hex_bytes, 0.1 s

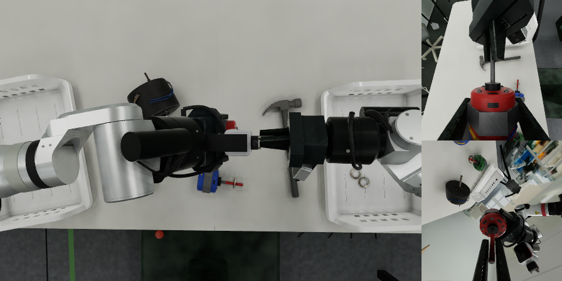R 102 591 11, -98 17 2, -14 -69 -71, 9. L 13 599 11, 56 83 8, 2 8 -100, 70. Camera 896, -1 100 1, 100 1 0

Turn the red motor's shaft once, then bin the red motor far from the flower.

7FD7FF8057FE800A94FFF8058007FD8A180083F616
